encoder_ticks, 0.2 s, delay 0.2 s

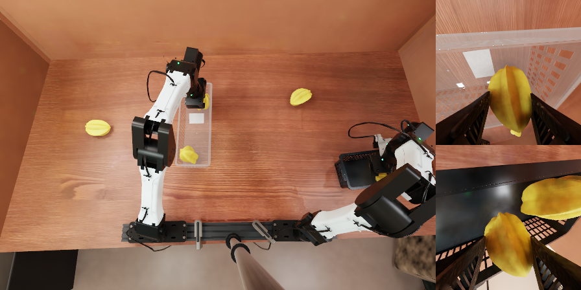R joints -46 103 67 -43 23 -46, 195 -555 70, -16 -39 -91, -3 -92 40, 66. L joints -15 137 122 -64 8 -100, 488 103 75, 15 -17 -97, 98 -7 16, 61. Camera 30 25 896, 31 1 -95, -1 -100 -2
1522,3219,2809,1560,2311,1526,66,1883,3609,3432,1318,2140,912,61

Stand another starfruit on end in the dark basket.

1520,3240,2820,1555,2313,1524,80,1883,3635,3453,1313,2143,919,73
